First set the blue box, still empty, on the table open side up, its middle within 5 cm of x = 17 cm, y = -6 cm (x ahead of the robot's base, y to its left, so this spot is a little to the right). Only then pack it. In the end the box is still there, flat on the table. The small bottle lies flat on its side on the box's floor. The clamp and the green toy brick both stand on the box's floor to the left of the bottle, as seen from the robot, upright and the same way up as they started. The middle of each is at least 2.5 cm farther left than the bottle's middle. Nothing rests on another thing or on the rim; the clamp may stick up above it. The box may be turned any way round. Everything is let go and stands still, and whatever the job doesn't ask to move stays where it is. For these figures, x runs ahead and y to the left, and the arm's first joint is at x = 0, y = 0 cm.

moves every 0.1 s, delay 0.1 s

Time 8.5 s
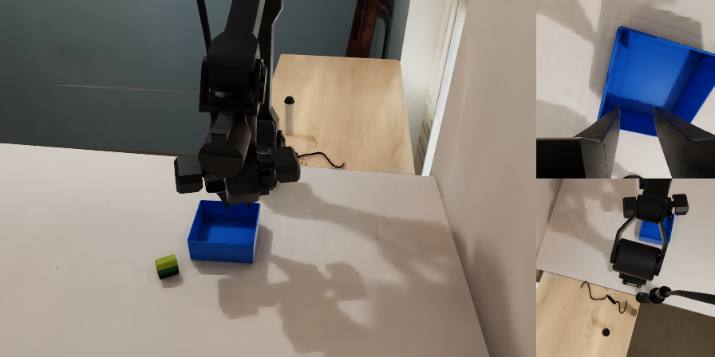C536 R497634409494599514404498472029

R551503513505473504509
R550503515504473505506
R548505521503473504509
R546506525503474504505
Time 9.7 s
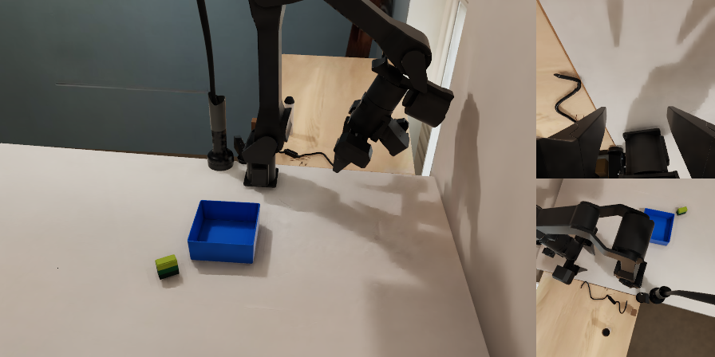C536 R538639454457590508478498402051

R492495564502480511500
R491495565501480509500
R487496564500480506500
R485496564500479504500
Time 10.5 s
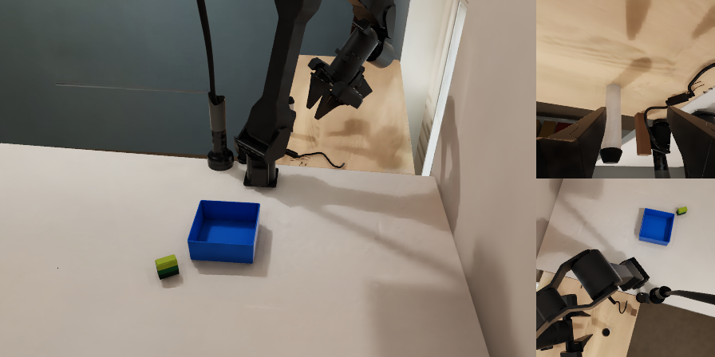C536 R528637498446582482528498404051

R494500513500496500500
R498501505
hold
hold
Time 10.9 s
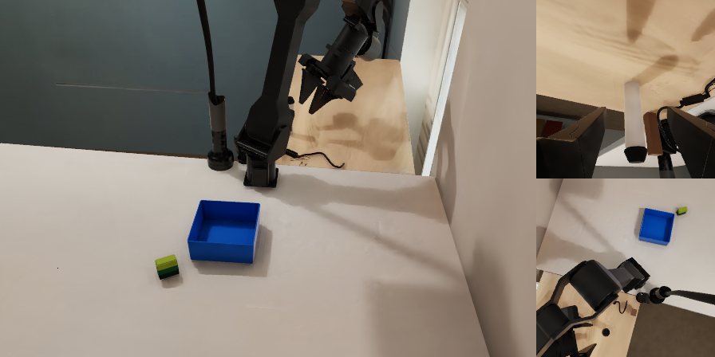C536 R525637503447582478534497406051

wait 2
R497504500499500504500
R493508499498501507500
R488513497496501512494
R485516495495501515494
R483515495495501514500
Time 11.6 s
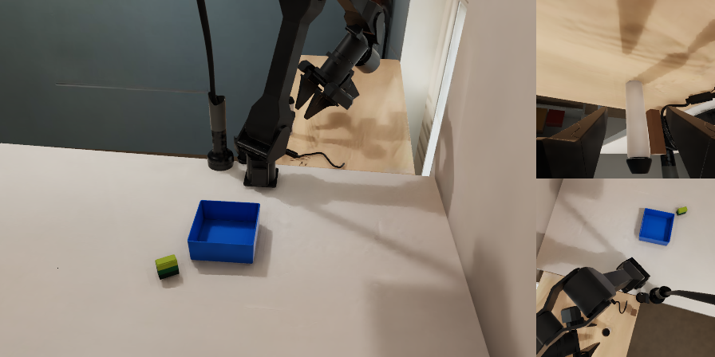C536 R521642502435572475533497406040

R484512495496501512500
R487508496498500508500
R491506497499500505500
R495503498499500502460
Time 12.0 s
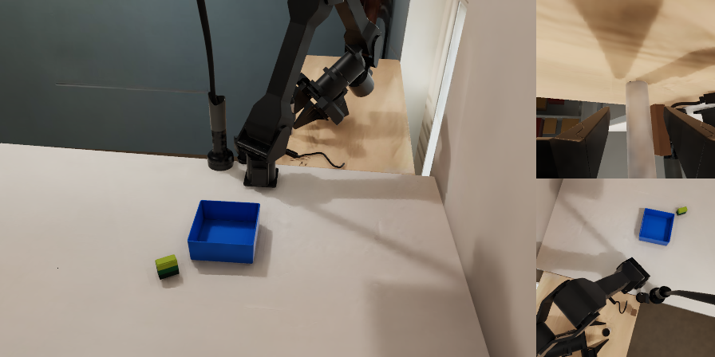C536 R516646500427563473533498405045

R498501499500500501460
R500500500500500500471
R500500500500500500484
R500500500500500500484
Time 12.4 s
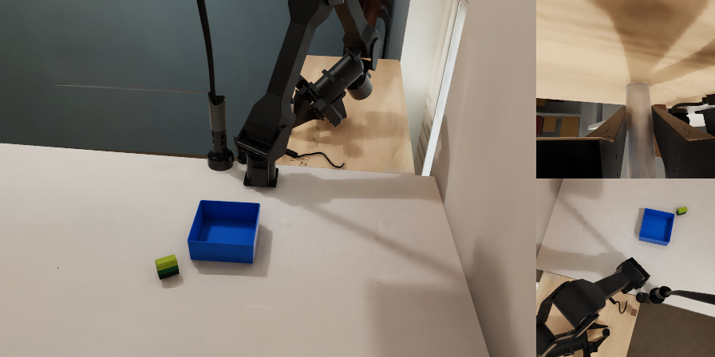C536 R515646500426562473533498405017

R500500500500500500484
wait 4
R501495500501500497490
R502491501502500494490
R505485500503500490490
R507481500504501488490
R514479494506505487490
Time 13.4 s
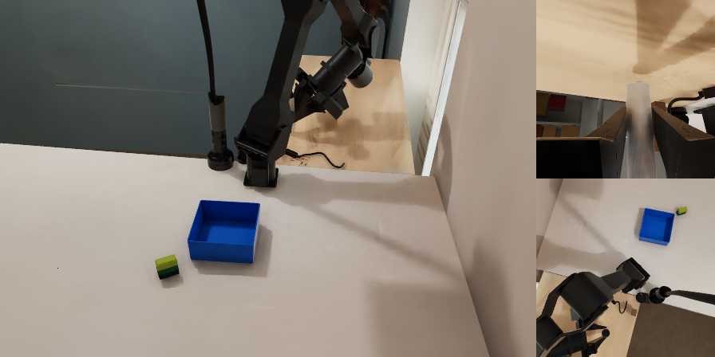C536 R517641500435572476532498405017

R520479487507509486490
R528484476506515488490
R532489469506519489490
R534495459507524491490
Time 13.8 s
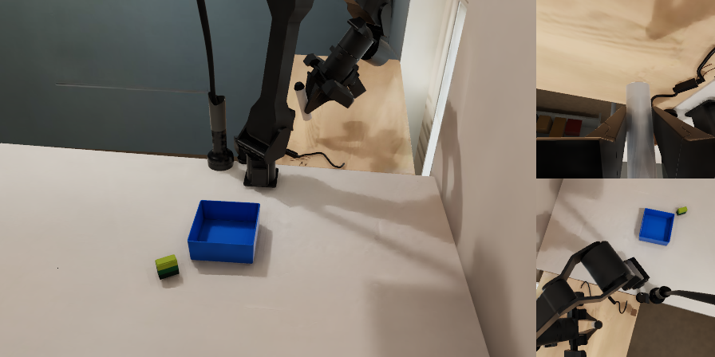C536 R528634492445583495513502401017

R533499454507526492490
R530502450506527491490
R526503449505527489490
R521504446504527488490
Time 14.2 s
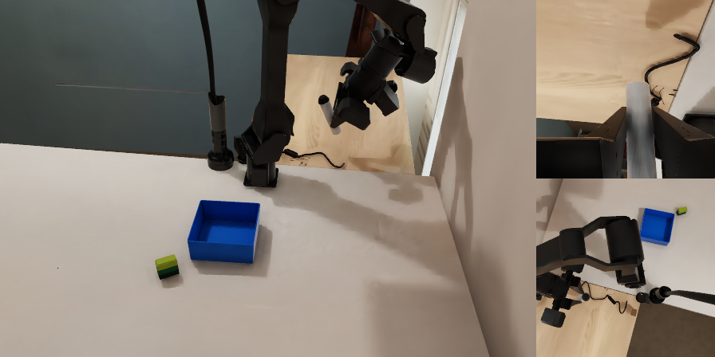C536 R540634473459589521477512404017

R518504444503527488490
R511503441500527487490
R508503439498527486490
R500503438495526487490
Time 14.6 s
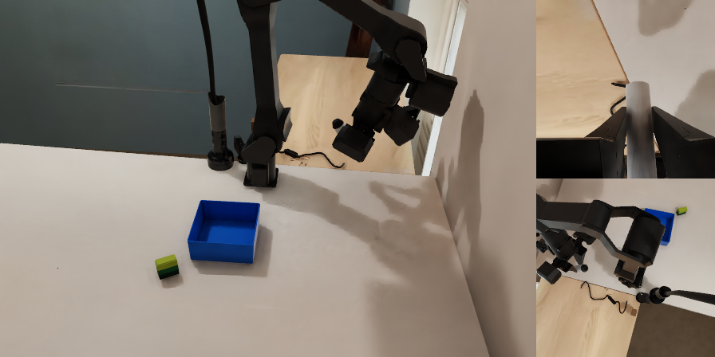C536 R545635449487593533445521419017

R495502436494526487490
R486500436491526488490
R480499436490527488490
R470498440487526490490
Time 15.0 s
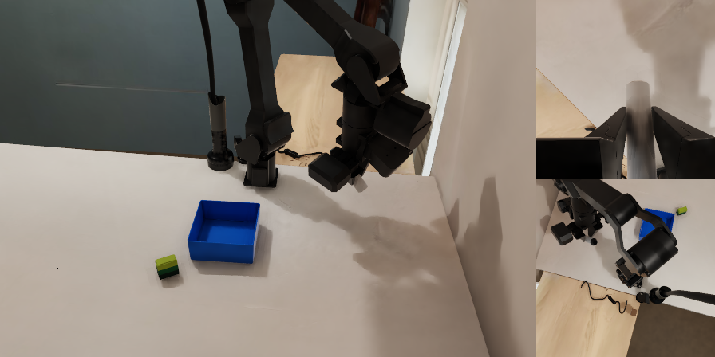C536 R541635424514596523423525442017

R463497442486526492490
R454495449484524494490
R448494454483524496490
R441495466483524499490
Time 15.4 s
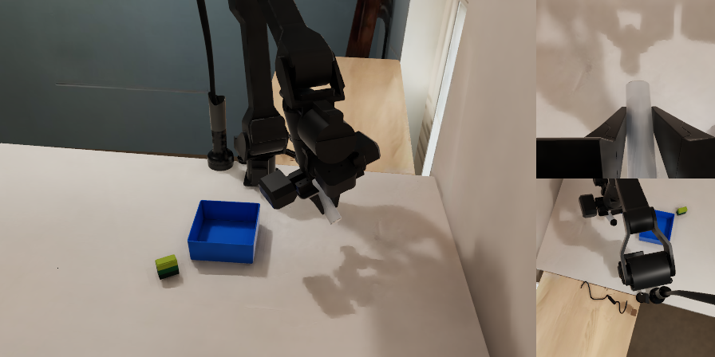C536 R523634403527596495409524466017

R438495473482524501490
R435498489482522505490
R434499498481522508490
R443504509484519510490
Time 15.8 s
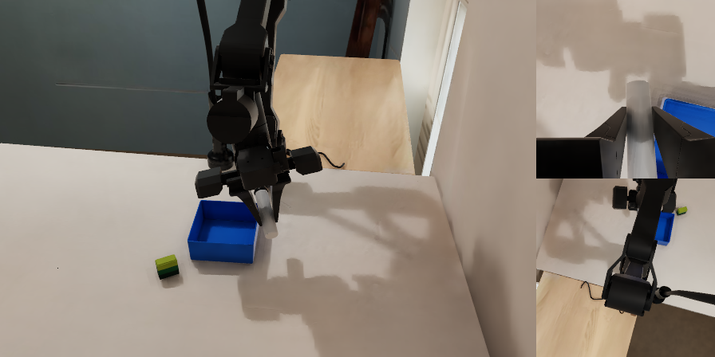C536 R498633397515592463401514492017

R453505514487517510490
R468507515491512508490
R478506513493509507490
R490505507497504504490
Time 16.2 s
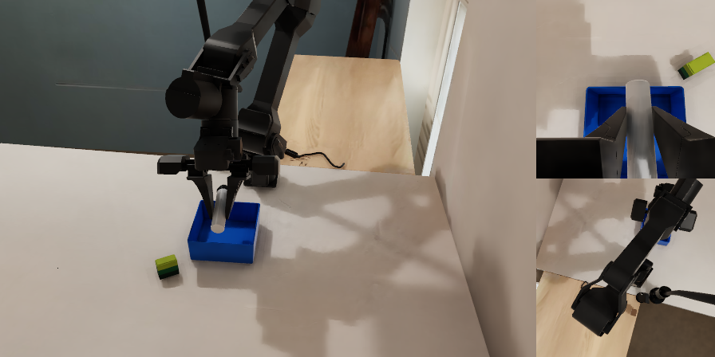C536 R484635402497586449400502510017

R496501502
hold
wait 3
R500505499500499500490
R500510499500498500490
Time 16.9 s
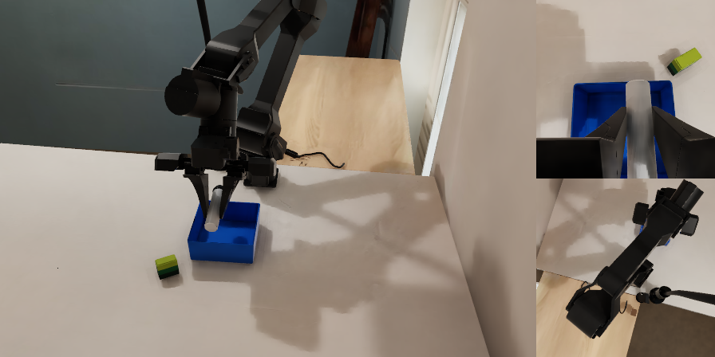C536 R483636402496585448401501511017

R500519500
R500525500
R501525500
R500520500
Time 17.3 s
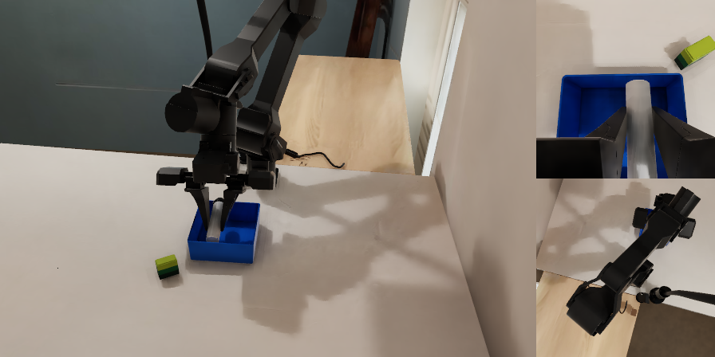C536 R483644402496585448400501509017

R500514500
R500509500
R500503500500499500514
R501501501500499500512
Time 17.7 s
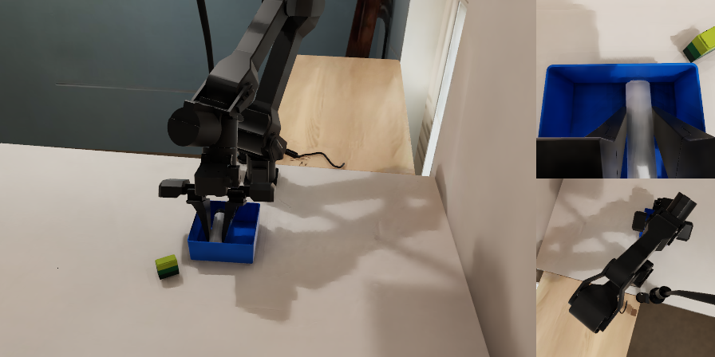C536 R483648402497585448400501509017

R500500501500500500511
hold
hold
hold
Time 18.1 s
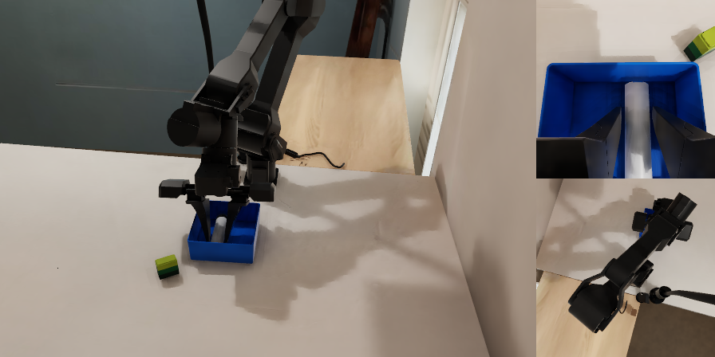C536 R483648402497585448400501508026

hold
R500494499
R499488499
R498480498501502499500
R496476497502504498500
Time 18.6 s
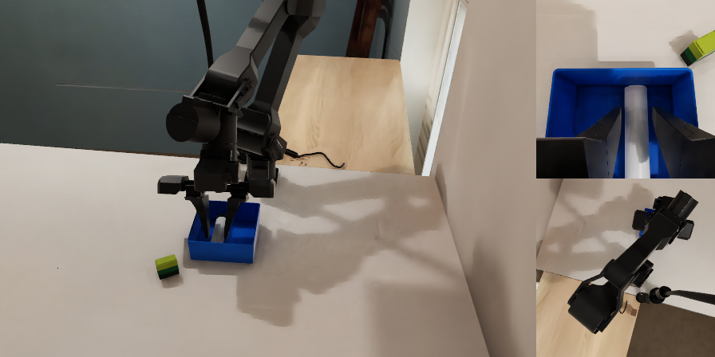C536 R483645402497585448400501508026

R493472495505510495508
R491473494507514492508
R487480491511521488510
R483486488514525487506
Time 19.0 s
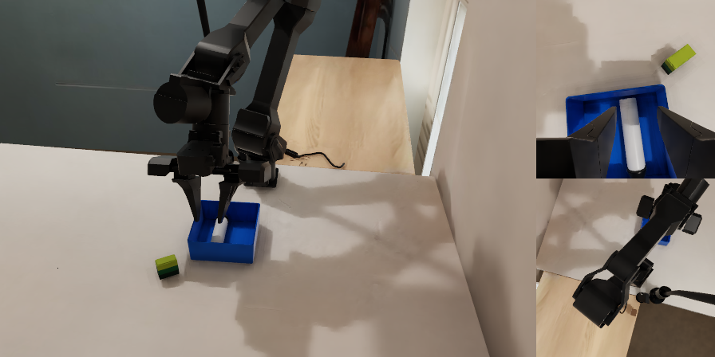C536 R479634399497591458404510527036

R480495486516529487509
R479499485517530488505
R480504484517531490506
R480504483517531492500
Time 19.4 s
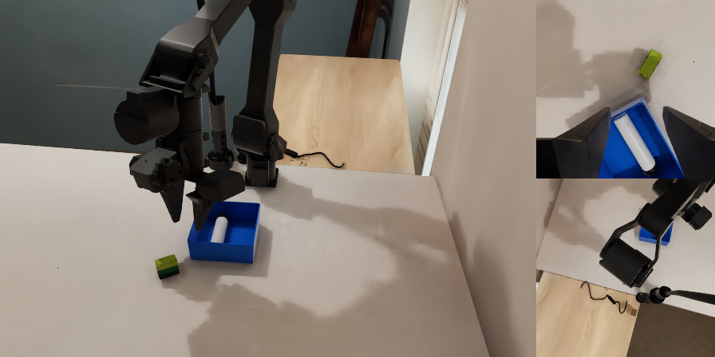C536 R471633393500598481426513566044

R482506483515527495500
R483506485513524497500
R487505490510518498500
R491504492507514499500
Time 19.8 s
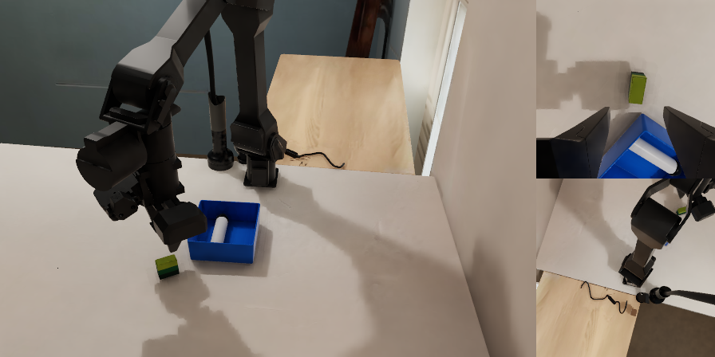C536 R465635387501600500453500588045

R496503496503507500500
R498501498
hold
hold
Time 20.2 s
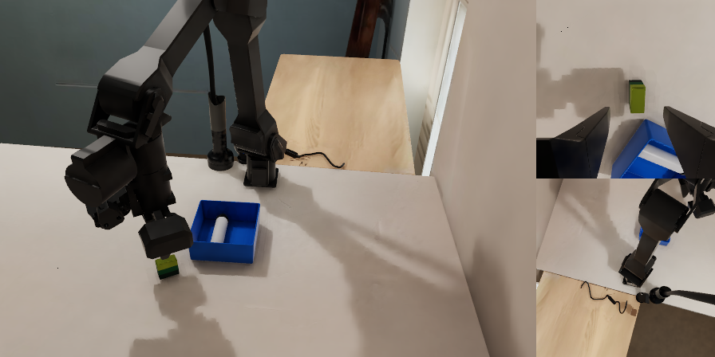C536 R464636386501600503458498591045

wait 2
R501509501500499499496
R502518503501498499500
R503526504501498500492
R503530503500498500500
R502524502
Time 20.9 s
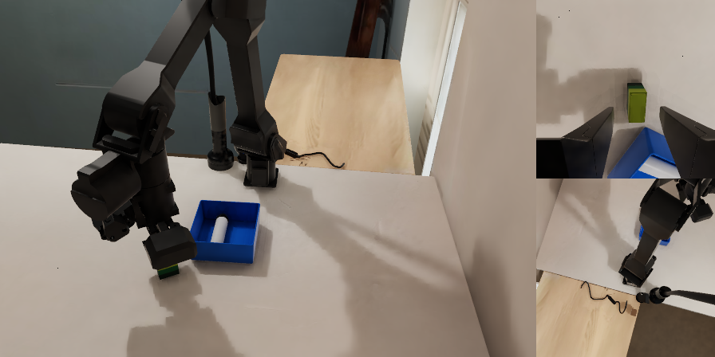C536 R465643387501600503456498590037

R501517501
R500507499500500500466
R500502500500500500466
R500500500500500500480
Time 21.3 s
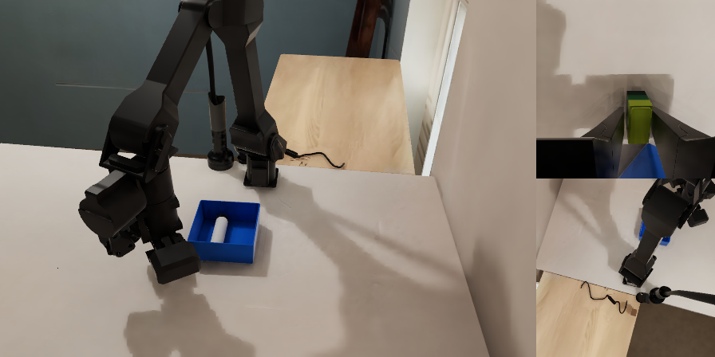C536 R465649388501600503456498590014

R500500501500500500488
R501500500500500500488
R501500500500500500488
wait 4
R500494500
R500488500
R502479499499504500490
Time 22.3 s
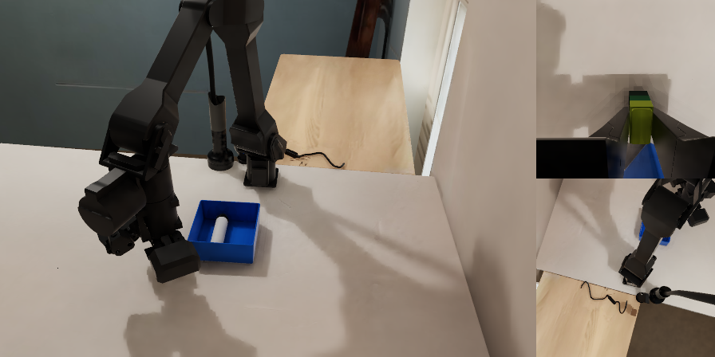C536 R465648388501600503456498590013

R505474498499508500490
R512471502501516498490
R518472507503521496490
R526478513505527495490
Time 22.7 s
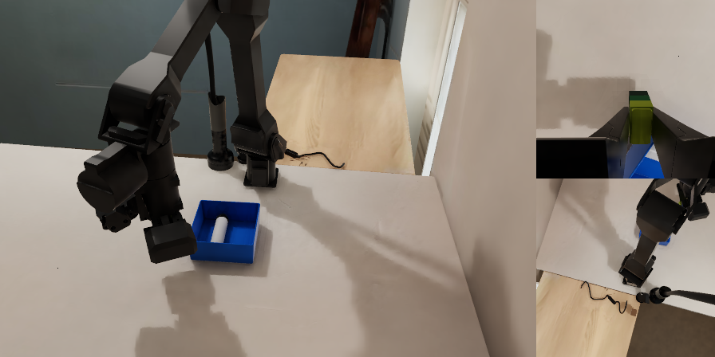C536 R469636388503600504474497597013

R531483517507531494490
R532490517506531497490
R531494518505529501490
R529500516500519504490
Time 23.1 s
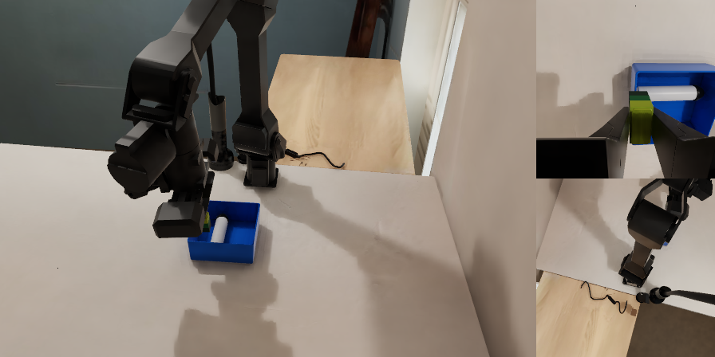C536 R481631395509599509515490598013

R525503513497509506490
R520506510495498505490
R517506507494493505490
R511506507497489503490
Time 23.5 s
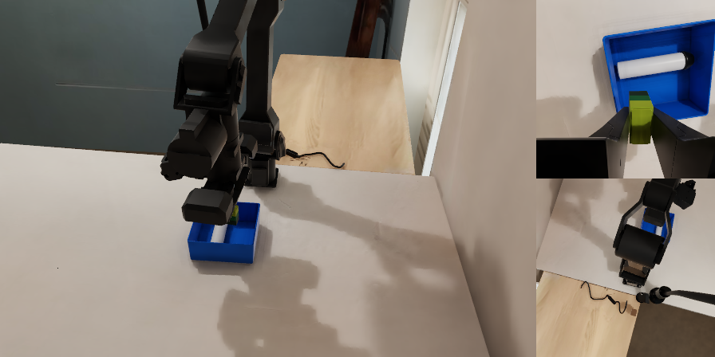C536 R489632399503600504520496598013

R508504506500487501490
R503502503501492500490
R502501502
R500500501
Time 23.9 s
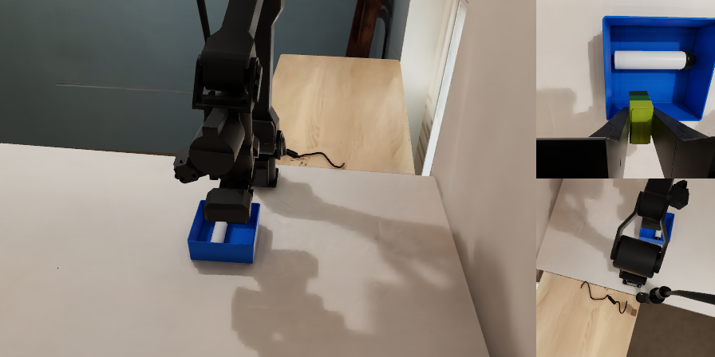C536 R492633401501600503507497600013

hold
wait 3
R500505499
R500510499500501500490
R500520500
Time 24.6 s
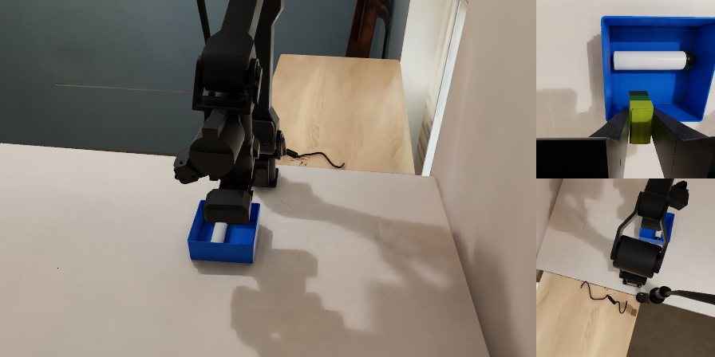C536 R492635401501600503507497600013

R500528500
R500528501
R500524501
R500515500
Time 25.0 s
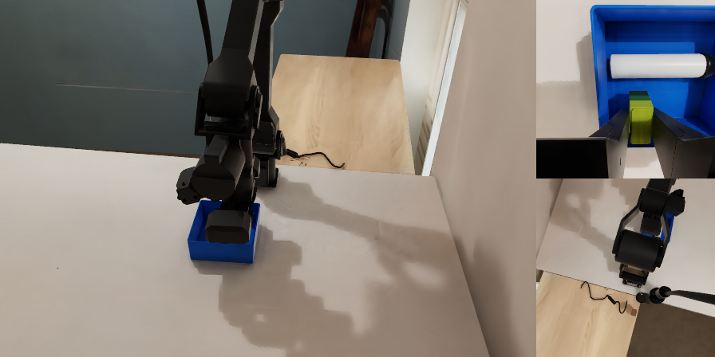C536 R492645401501600503508497600013

R501509500
R501503500500501500514
R500502501500501500512
R500501501500500500511
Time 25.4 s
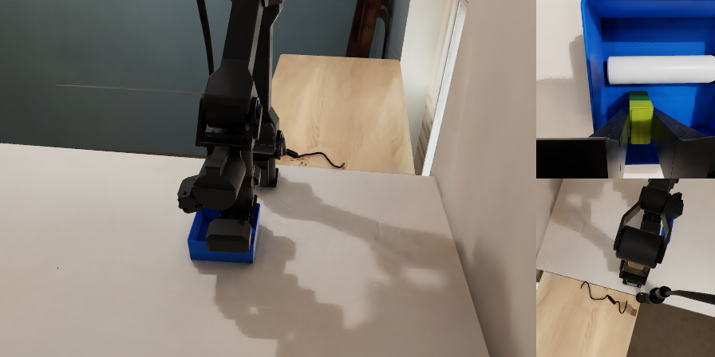C536 R492647401501600503509497600028

hold
hold
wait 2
R500493500
R500487500
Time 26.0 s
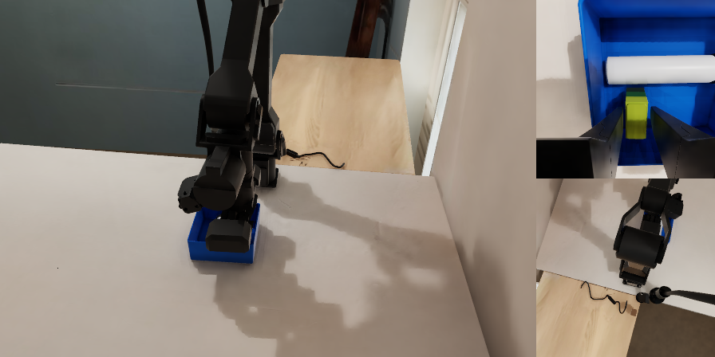C536 R492647401501600502509498600023

R497476500498502500500
R495469502497504500500
R490457507493507500500
R486450512490510500500
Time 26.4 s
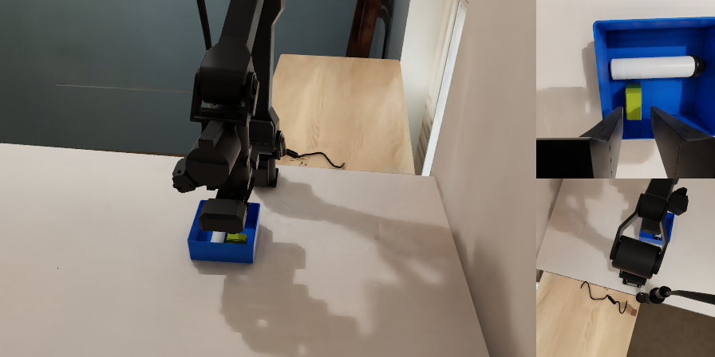C536 R490635402500600498513502599023

R484446521485513502500
R483445525480516504500
R485444531477517508506
R489444534475517510506
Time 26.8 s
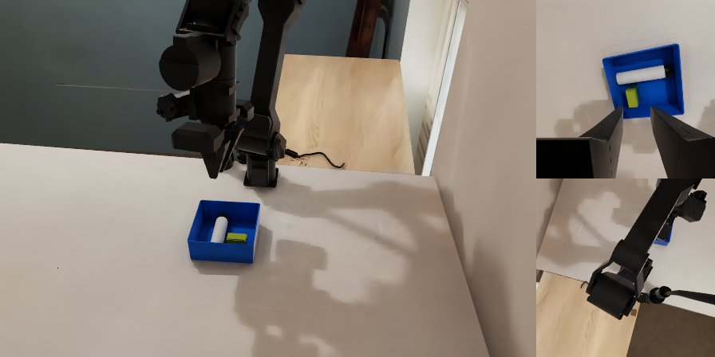C536 R483612411492596473533528590025

R495447539475518514505
R500449542475519516500
R505457544478522518500
R508463545480524519500
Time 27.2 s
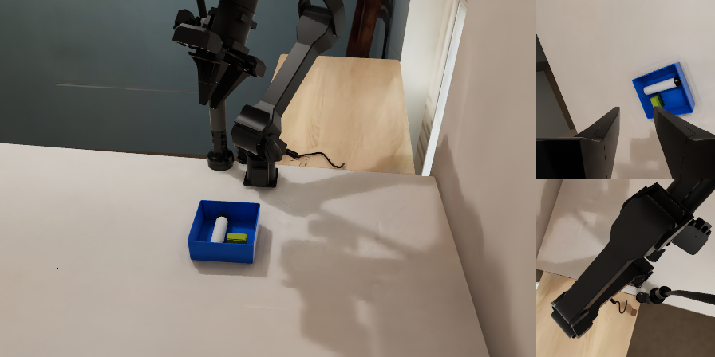C536 R482591428461576447542565563028

R509472542485528518506
R507479538488532516506
R505487532493534512505
R503492529495536509500
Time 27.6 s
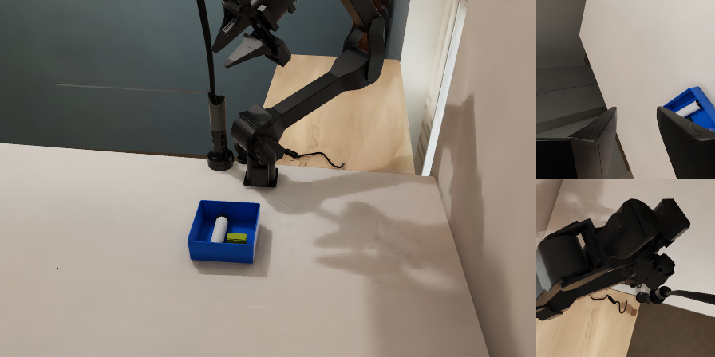C536 R485582444426554461545584530033

R500497527497538505500
R498498525498539503500
R498500526498540501505
R500502526498539500505
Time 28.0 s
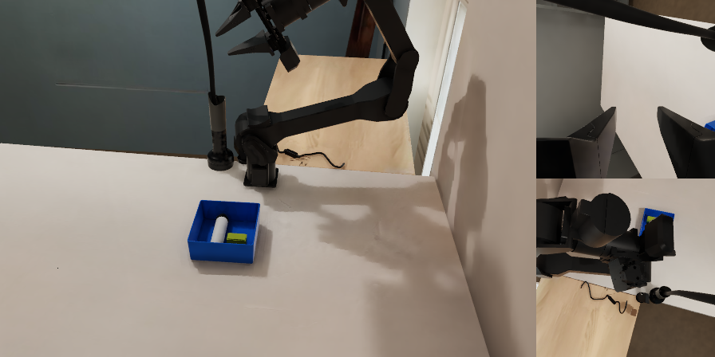C536 R485581454413550505550587501036

R503504526498539498505
R506504526498539498500
R509507526497539496500
R511508525496538495500
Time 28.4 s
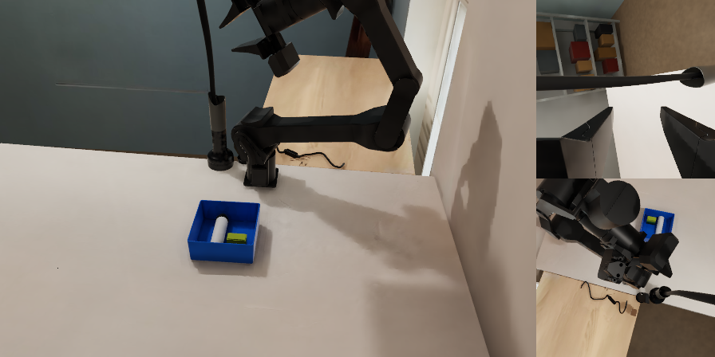C536 R487583464429553547545585472039

R511513526493536490500
R511517528491533487500
R509526529487524482500
R508531529483517480500
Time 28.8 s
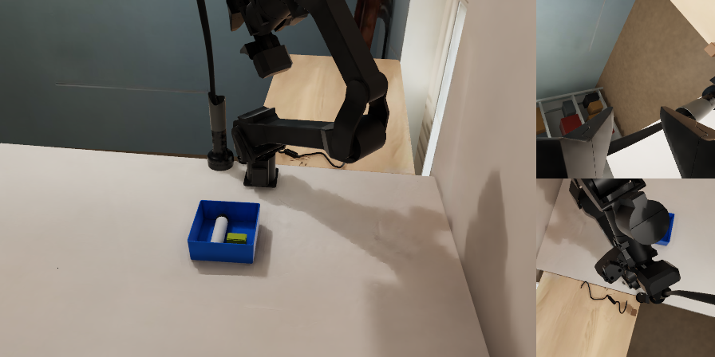C536 R491590475466569564539572443039

R504533523481507479500
R502524514486501486500
R500528513482494486500
R498536512476487484500
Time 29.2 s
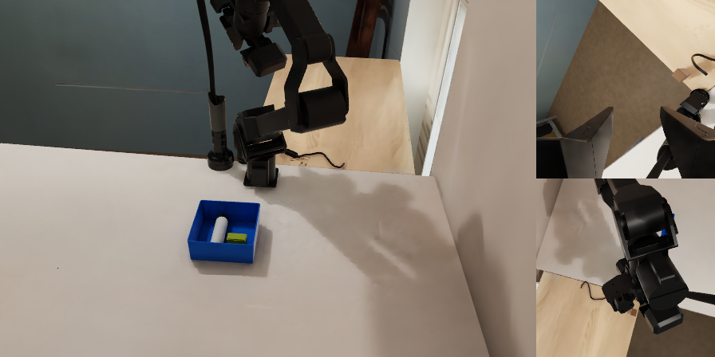C536 R492601482487587547553546428039

R498544509471483481500
R496541502472476486500
R496538497472473489500
R496535492472470493500
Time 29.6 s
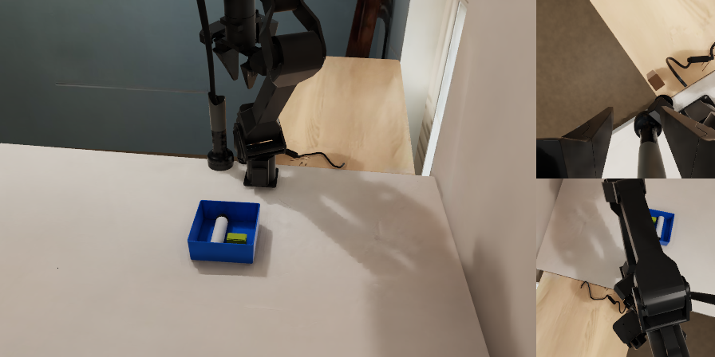C536 R491616485501599511575507434039

R495531488473469497500
R496524487476472500500
R496519487479476501500
R497513489485482501500
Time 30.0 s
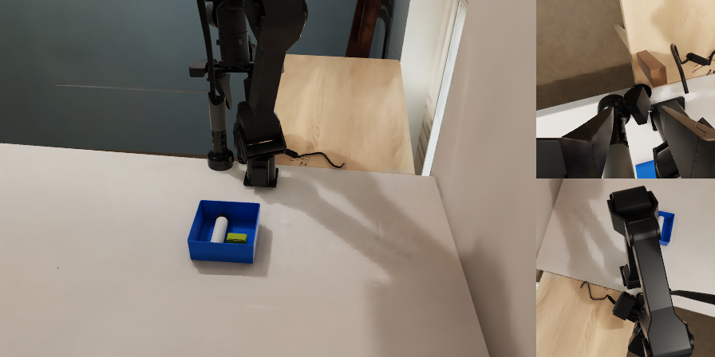C536 R489628481507597477595486472039

R498509491489487501500
R499504496495494501500
R500501498
hold
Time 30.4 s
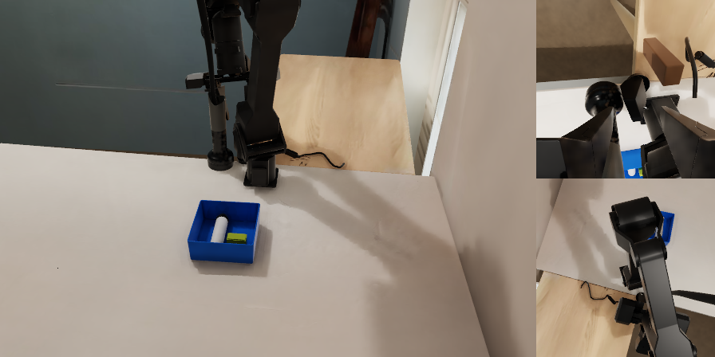C536 R489631478510594466598485488039

hold
R500503499497500500500
R499506498494500499500
R499509496490500499496
R499512494488500499500
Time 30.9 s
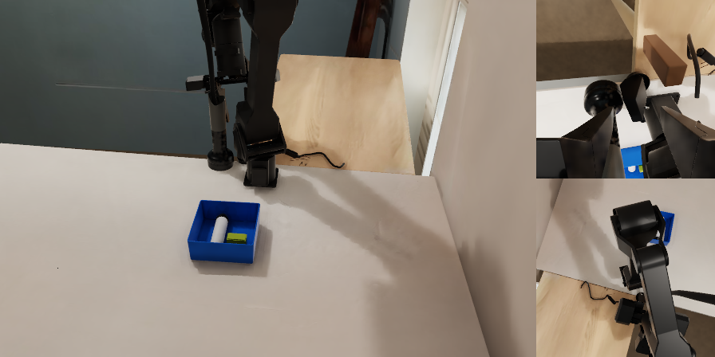C536 R488632477511591461598484489039

R500513493489499499494
R500513493492499499500
R500513494496500500500
R501512493
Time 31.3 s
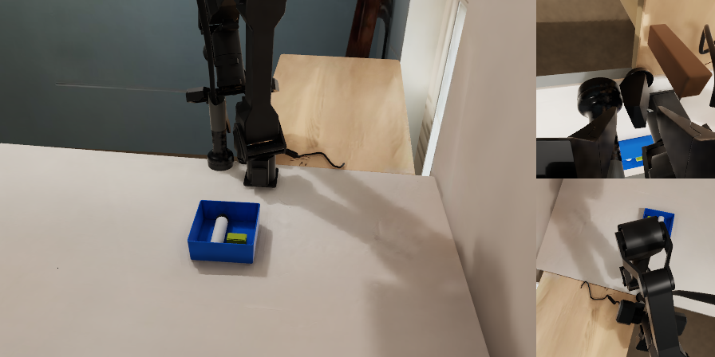C536 R488638474512585449598481491033

R501509494
R501507496
R500504498500500500468
R500502500500500500468
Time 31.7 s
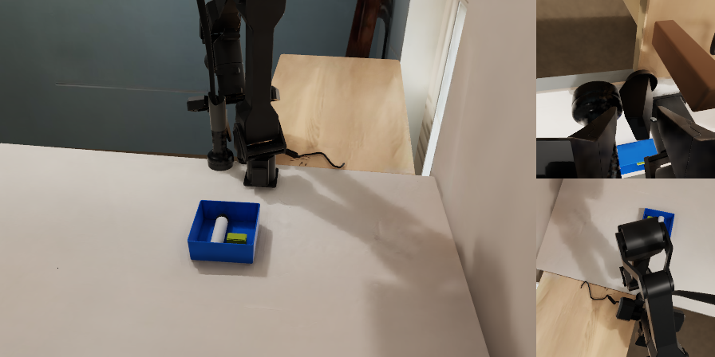C536 R489641472512585449598481491025

R500500500500500500483
R500500500500500500486
R500500500500500500487
R500500500500500500486
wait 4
R500497501
R500494502
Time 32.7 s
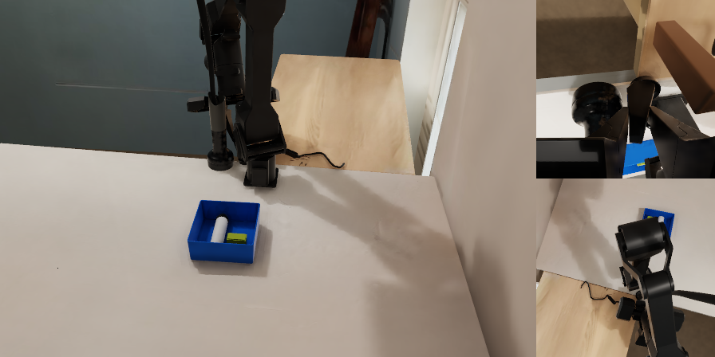C536 R489641473512585449598481491015

R497490506502501500490
R495487510504502501490
R491482516509507502490
R488478520514512503490
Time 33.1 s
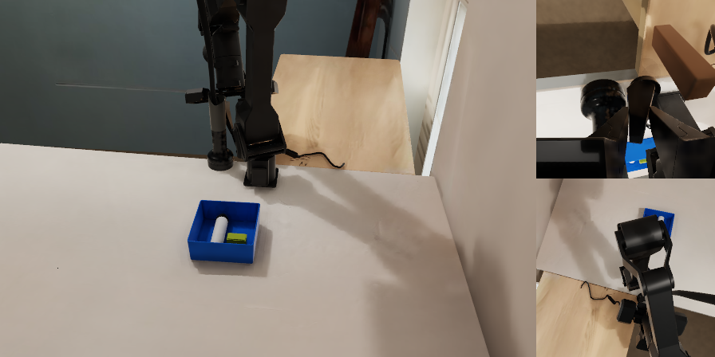C536 R487636476509588454598484487015

R487472522521518504490
R487467522525522505490
R493462519527526506490
R499460516527529506490
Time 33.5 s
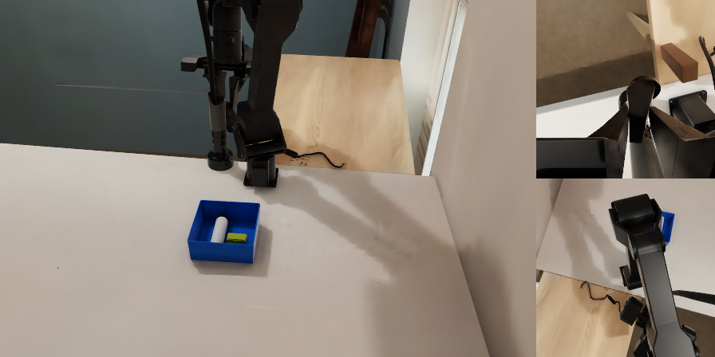C536 R482623485493599485590499456015

R508458509527530506490
R513457504528529506490
R517455497529527508490
R518454492529524510490
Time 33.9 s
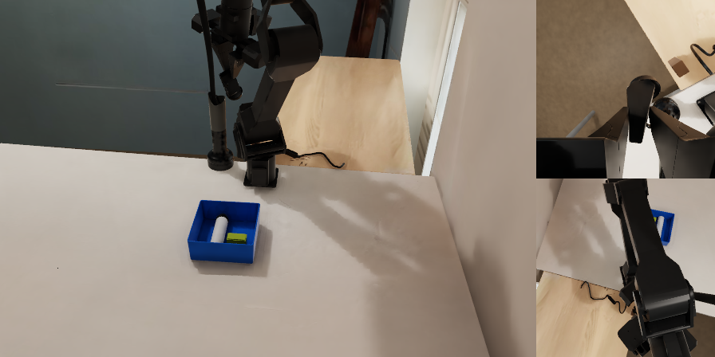C536 R485608487487597522568525431014

R516451484530517514490
R514450479530511516490
R509454472528499517490
R507458468526490518490
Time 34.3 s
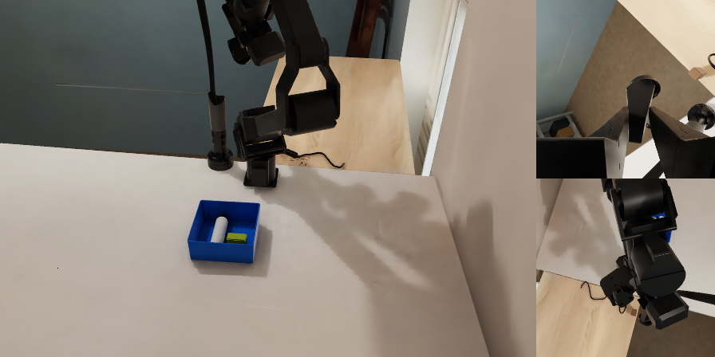C536 R492586478474570566543570443014

R505467469521480516490
R502472469518473513490
R498481473513467509490
R497486475511465506490
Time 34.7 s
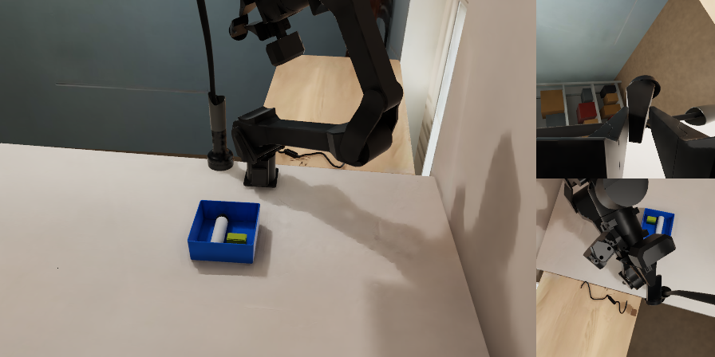C536 R493575466440545566540589477014

R494492478508462503490
R493495480507461501490
R492499480506460499490
R492501480505460498490
